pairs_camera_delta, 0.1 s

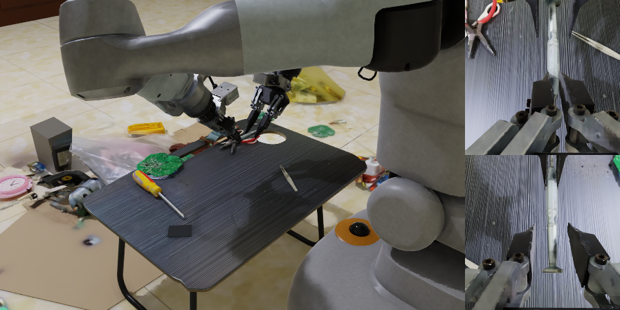R 48 -56 1193, -47 88 -4, -71 -36 60, 28. L 13 -37 1163, 47 40 79, 71 36 -60, 8. Camera 658, 0 -87 -50

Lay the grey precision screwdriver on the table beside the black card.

R: position x=+10 y=-16 z=-2 rotation rx=-0.1 ry=+1.0 rz=-0.2 grip=-1 | L: rotation rx=+0.0 ry=-0.1 rz=+0.0 grip=-8
